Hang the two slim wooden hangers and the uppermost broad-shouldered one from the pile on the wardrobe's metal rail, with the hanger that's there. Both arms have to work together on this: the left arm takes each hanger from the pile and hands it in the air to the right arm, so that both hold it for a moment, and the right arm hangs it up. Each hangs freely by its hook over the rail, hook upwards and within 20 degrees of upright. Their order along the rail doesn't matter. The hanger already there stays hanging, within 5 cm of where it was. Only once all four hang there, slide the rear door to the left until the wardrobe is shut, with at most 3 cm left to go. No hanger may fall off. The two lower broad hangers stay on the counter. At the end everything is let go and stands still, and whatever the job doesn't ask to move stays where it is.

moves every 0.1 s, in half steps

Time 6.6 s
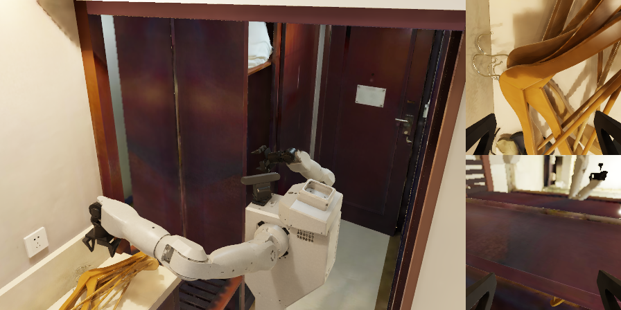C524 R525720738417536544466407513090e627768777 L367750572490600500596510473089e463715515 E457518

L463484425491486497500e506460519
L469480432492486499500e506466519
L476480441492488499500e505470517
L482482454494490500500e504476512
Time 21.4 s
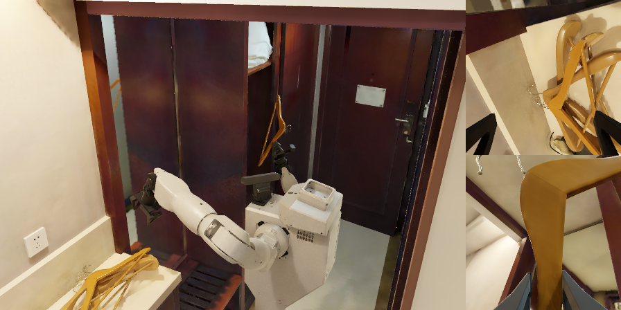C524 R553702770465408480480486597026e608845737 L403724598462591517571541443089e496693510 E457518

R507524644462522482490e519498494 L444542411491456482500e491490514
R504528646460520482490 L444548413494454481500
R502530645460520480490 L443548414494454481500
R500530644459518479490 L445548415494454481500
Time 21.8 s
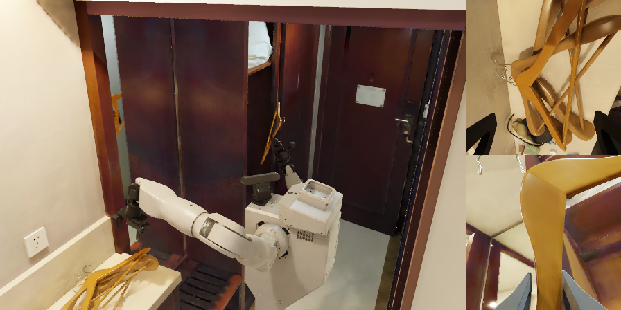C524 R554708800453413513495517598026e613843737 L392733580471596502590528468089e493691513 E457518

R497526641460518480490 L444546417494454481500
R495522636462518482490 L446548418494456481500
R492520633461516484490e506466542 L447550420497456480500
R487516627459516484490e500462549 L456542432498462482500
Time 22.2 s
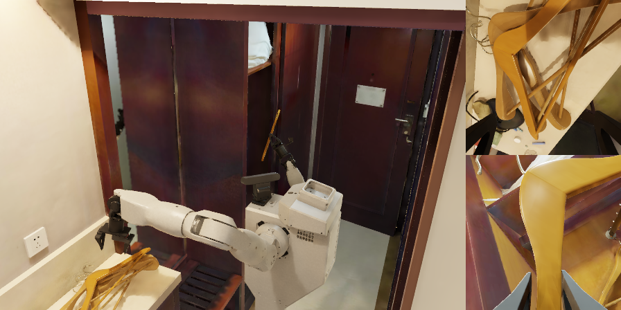C524 R554715828447428545512545588026e616837743 L382741564484598492599516496089e487689518 E457518

R484512624460516486490 L461536442496468486500e470482538
R477504619460516486490 L477524464497480490500e483478536
R472502617460516488490 L485510478496488494500
R468496610463516489490 L491502495
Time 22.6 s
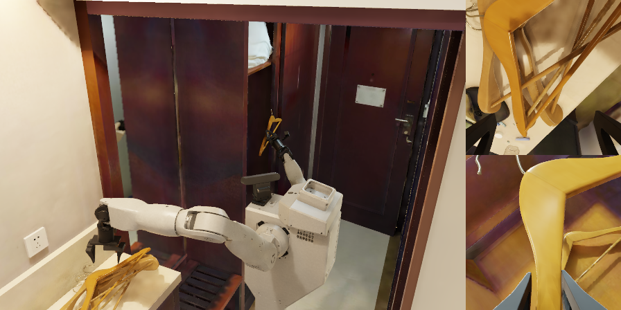C524 R550719854449451571528568567026e616827754 L378747557492599489599509508089e483686523 E457518

R464492604467516491490 L496500499
R456486595473512493490 Le505484515
R448480588479510495490 Le507482517
R443474578485508495490 L500496500
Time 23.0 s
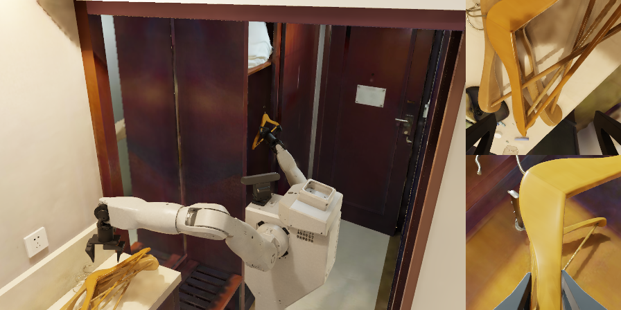C524 R541721871453469583537578551026e614815766 L378746557492599490599509509089e483685525 E457518

R440472570489506496490
R444468550
R451464536
R465472522 Le505486515
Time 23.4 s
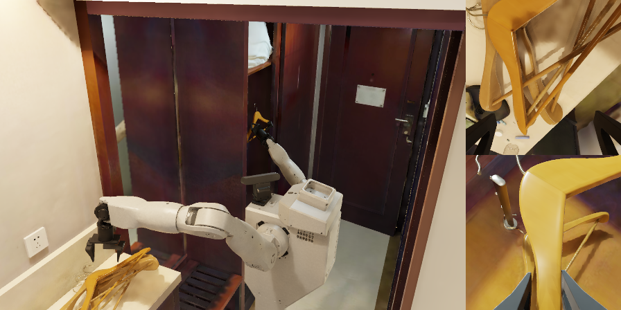C524 R527719883454475585540580545026e611801775 L378745557492599489599509509089e484684525 E457518

R481474512 Le507484517
R495482507
R499488502 L499496502
R502492501
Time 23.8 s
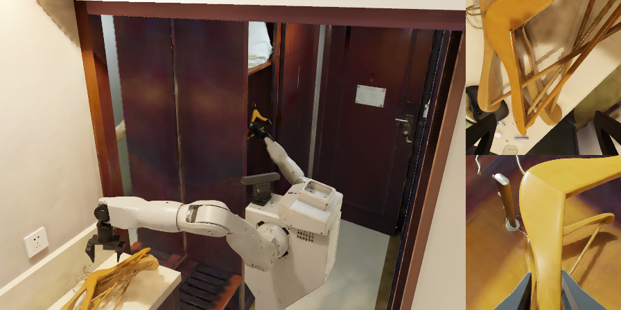C524 R525717884454474585540580545026e610798776 L378746557492599489599509509089e484683527 E457518

R501494498
R501494498
R500496500
hold
hold
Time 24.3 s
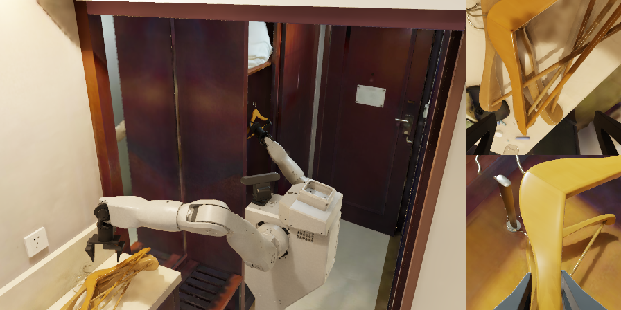C524 R525717884454474585540580546026e610797776 L378745557492599489599509509089e484682527 E457518

hold
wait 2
R494498504 L489512494499500497495
R491494507 L480524491496498492495
R483482517501504503490 L458556481491498482482
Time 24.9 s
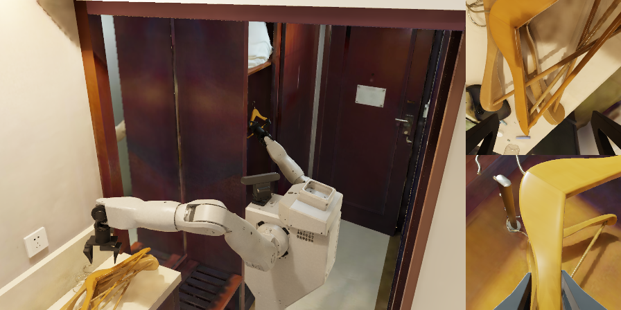C524 R524716885455474585540580546026e610795777 L375747555494599488599507510080e480683529 E457518

R476476526501506504490 L444582472488498475485
R469468527 L429598467487498470476e383538574
R474460527503504503490 L421612460485498465484e368554587
R474462525503504503490 L433616462485498469487e379556579
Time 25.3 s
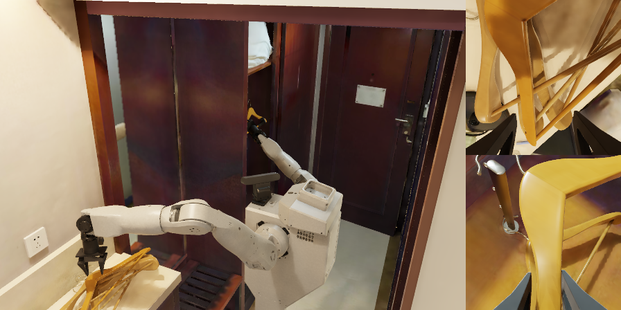C524 R516715891457474586540581544026e608786781 L367758551506598483599495510051e467687536 E457518

R471468522 L444624461487498472500e391560568
R465474522 L463624466489498477500e415554549
R470478519 L483618469493500483500e439544528
R473480518e453500513 L495584479495500490500e464528517
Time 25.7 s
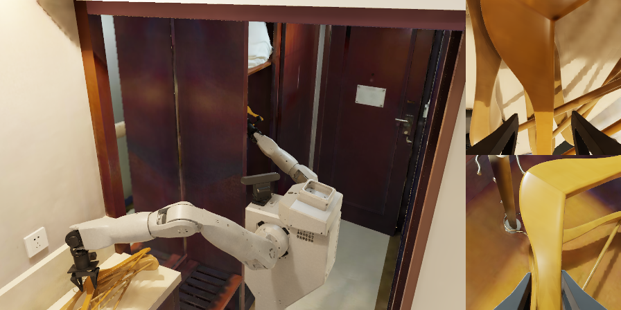C524 R510713893456474586540580544026e606779784 L361775547516596478598486511048e456693543 E457518

R469482521e440512513 L503544486
R466482518e435518511 L503508499
R453490520e422522511 L502502501
R452496517e427520508 L502504501
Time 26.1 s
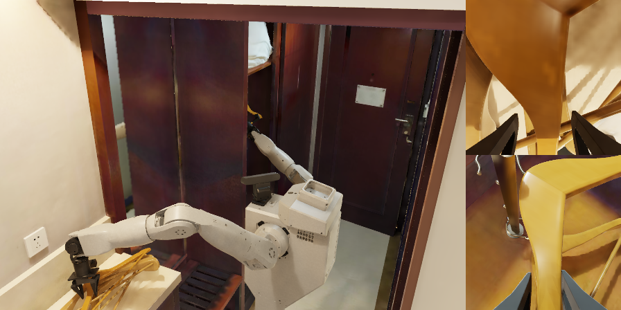C524 R507711897458472586540580545026e598780785 L361779545517596477598485511048e455695544 E457518

R446498521e418518510 L502504501e499492515
R457494515e434512507 L502504501e498490518
R449492518e426510506
R443494523 L499500502500500500460
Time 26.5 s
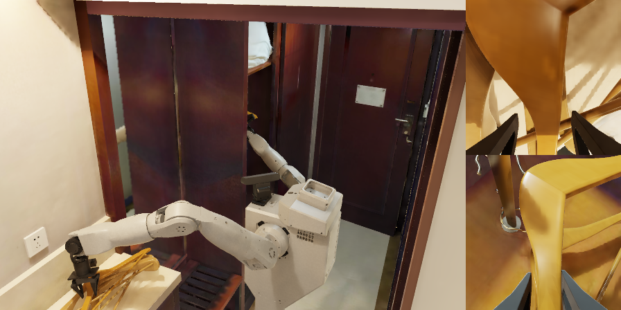C524 R498712901458473587540580544026e586782786 L361778546517596478598485511041e455693546 E457518

R437492523 L502504501500500500460
R435494524 L502504501501500498466
R433496521 L502502501501500498473
R447502513502494507490 L501502498500500500473e499492516
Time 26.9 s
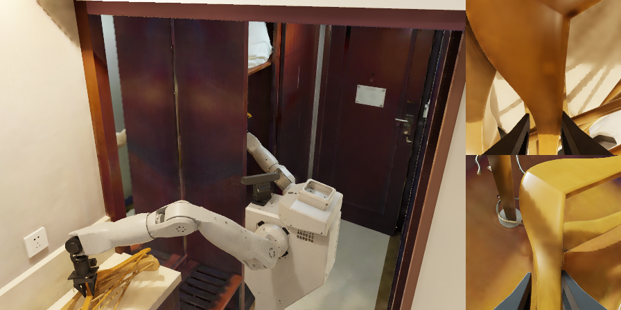C524 R487711905458472586539580545026e571781786 L361778546517596478598485511027e455693546 E457518

R459506507502492511490e448510492 L501502498500500500473e498490518
R472516501502490513490e467522493 L502494501
R481526500502490513490 L502486501
R482528496501490509490 L508466496
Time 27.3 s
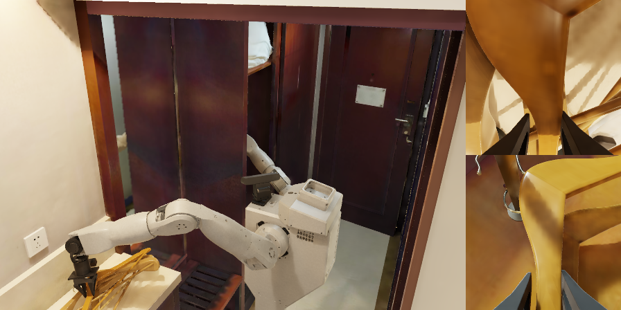C524 R482712905455466582529582550026e565783785 L362778546518596478598485511027e456691547 E457518

R487524500500494506490 L514448496
R492512499 L523426500502500507490
R494504498 L528412504504500514490
R495502496 L539410509507500515490
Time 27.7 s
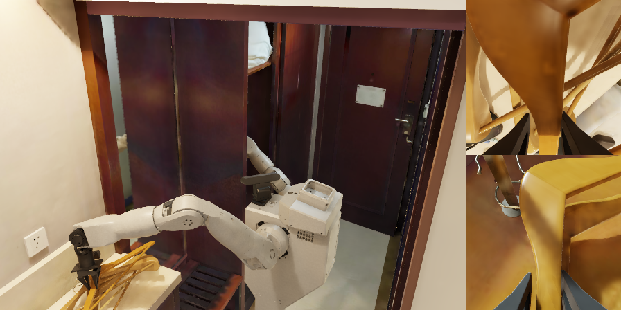C524 R482715906454465582527582550026e565785785 L367767546514597480599488511027e463685546 E457518

R497502497 L542416508507500515490e580440490
R496502499 L534438506506500513490e564452499
R496502499 L523456506503500510490
R496504499 L509476505502500505490
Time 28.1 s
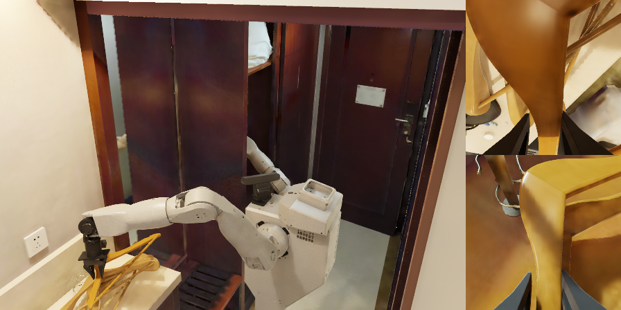C524 R481715906454465582526582550026e564785785 L373756547507598482599495511027e473678544 E457518

L506492502
hold
hold
hold
L501496498
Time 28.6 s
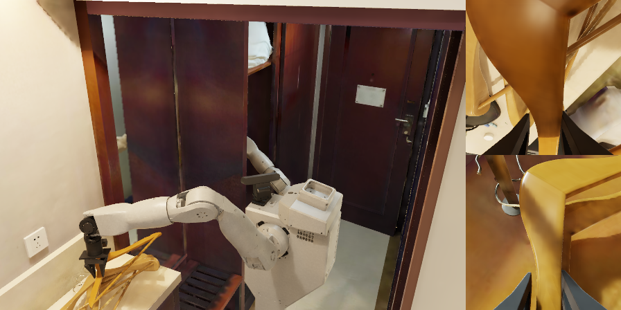C524 R481715906454465582526582550026e564785785 L373756547507598483599495511027e474677544 E457518

L499496497
hold
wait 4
R500500500500500500533 L506496508501504503490
R500500500500500500532 L509492518502508505490
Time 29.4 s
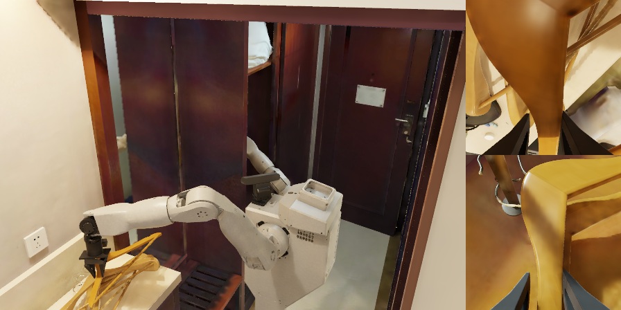C524 R481715906454465582526582550039e564785785 L373756548506598483599496509027e475677544 E457518

R500500500500500500529 L522484540505518510490
R499502502501500498508 L530470555506524513490
R508504494 L535460569507528515490
R517504487 L534460571507530517490
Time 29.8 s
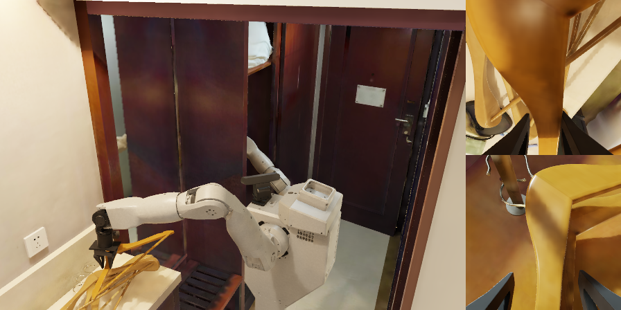C524 R481714905454464581525582551057e564785785 L378753557497599487600502496027e483673542 E457518

R531510477 L536462566507530517490
R540514482 L527476539503518510490
R545518480 L524476540502518511490
R535516478 L512484525501512509490
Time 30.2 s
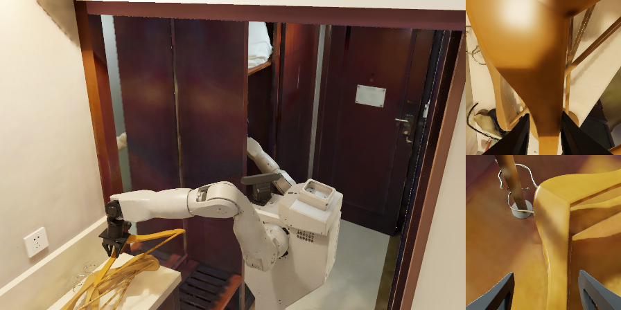C524 R488714899454463581524582551057e575789785 L383747567485599491597513480027e492670539 E457518

R535514472 L526484545504520508490
R536516470501500498500e552524491 L515484529502512505490
R528514476e541522491 L509486516502506505490
R525518477503500497500 L514484526504512508490e519504481
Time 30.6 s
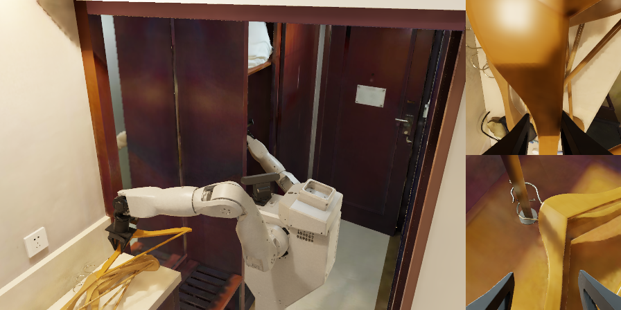C524 R496714894454462580524582552057e585792783 L386744573481598494595517472027e496670538 E457518

R524522473 L512488525502512507490
R528516476503498497500 L511494517501508503490
R528512474503498497505 L513484528504512508490
R529514472503498497505 L512488527504512508490
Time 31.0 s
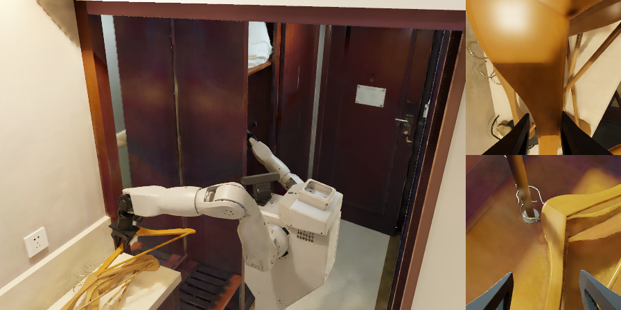C524 R502715889454460579523581554060e593795782 L389743578477597497592521466027e498670536 E457518

R526512469506498496500 L510490519503508503490
R524518468506498496500e534528482 L515486529502514507490
R527518465506498496500e531536479 L512488525502512507490
R521518469 L510492514503506503490
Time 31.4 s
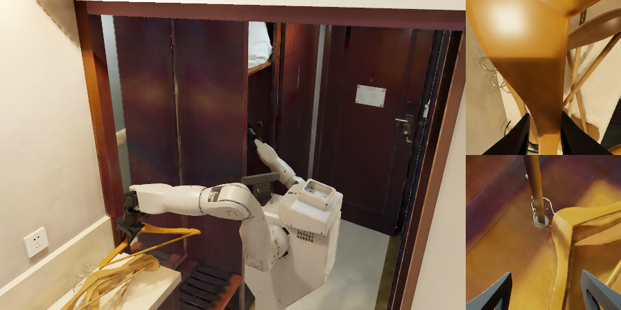C524 R509713884454456577523578558061e599798779 L391742582474597500588524459027e501670535 E457518

R518528466505496498507 L515484529506512506490
R528520457510496497507 L513488528504512506490
R541522442511496498500 L525480545505518510490
R535520449510496497500 L515486531504512508490
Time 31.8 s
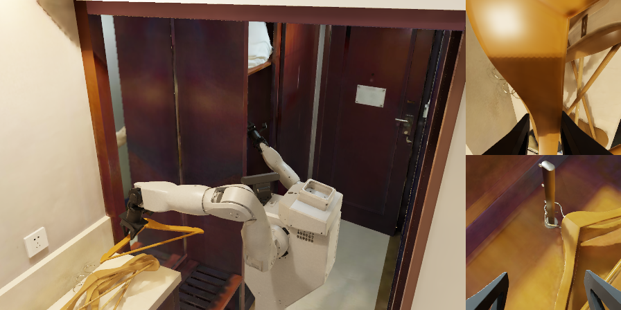C524 R518713874452450572521574564067e605806774 L394738588470595506583529453027e504670533 E457518

R543522437514494496506 L525480545505518510490
R532520452510496495506 L515486529504512506490
R549518432514494496500 L523482544507518509490e509516474
R565514412520492498506 L530478559509524512490e509520467
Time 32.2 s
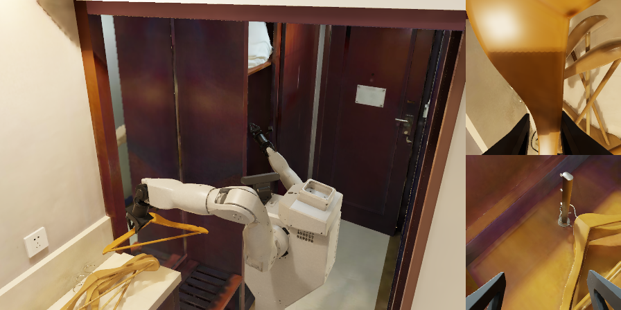C524 R528712861450442564519566573074e611816766 L398735596465593512576536446027e507671530 E457518

R586508393525492500506 L539474575512530515490
R576522398522492499509 L541470576514530515490
R570522397522492499507 L539472575514528515490
R563514393525490500509 L541474576514528514490
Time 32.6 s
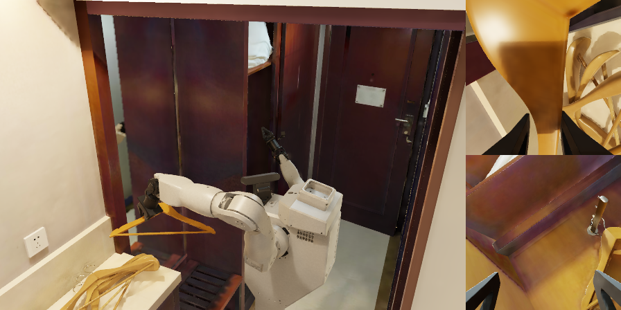C524 R545711839448430549513551585084e617829752 L405730612460587528560548436027e509674525 E457518

R556504388528488504506 L541474578514528514490
R541500383530488506500e495552441 L541474578515528512490
R530496379531488509500e487550447 L540476580515528512490
R517490372533484514500 L541478582518528510490e474526478
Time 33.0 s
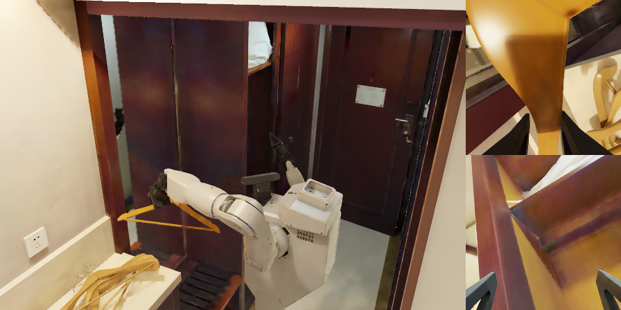C524 R553710814448419527502530595088e617838742 L413724628460580544542559431027e507676522 E457518

R509484372535484514500 L543480583518528510490e467526480
R504480368536484517500 L541480582520528509490
R499478364536482517500 L540484580518528509490
R494480366536480517500 L541484582518528509490
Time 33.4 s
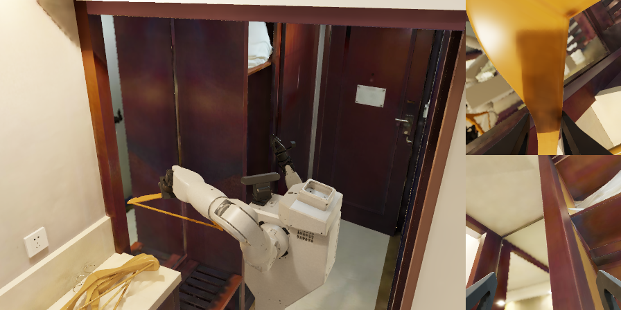C524 R554705787457410497487503599088e613843737 L422718645465570562524571434027e502680520 E457518

R491482368535480514500 L543482583518528509490
R480494376530478512500 L543484583518526509490
R470504381525476509500e465518492 L541484582518526509490
R454520395516472503500e469520485 L541484582518528510490e452506517
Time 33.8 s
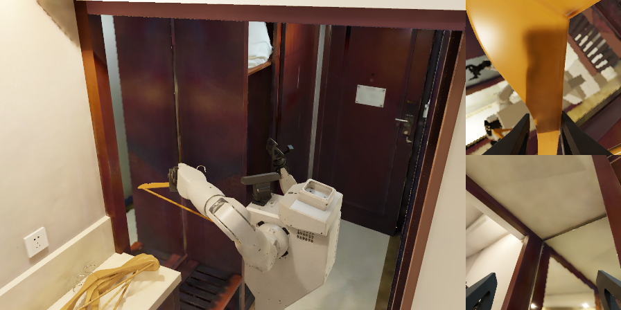C524 R549704762467409473472482594088e607846736 L431714662473559576506580441027e496680523 E457518

R448530401511468500500 L541484582518528509490e448506522
R431546412503464491500 L539486582519526507490
R419558423498462487500 L537488581516526508490
R410568430493460483500 L540484584516526510490
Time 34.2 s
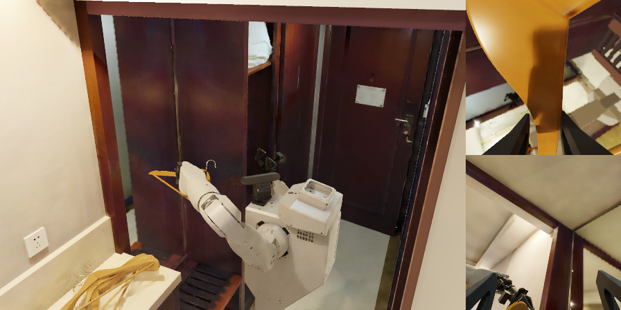C524 R537712746470412463452481585088e606849732 L439710676484548586492587451027e488680528 E457518

R405570433492460480500 L540482584516526510490
R406572431493460478500 L539482583518526509490e452494551
R405572433493458478500 L537484583518526509490e449496554
R406572431494458481500e484506497 L535486582516526508490
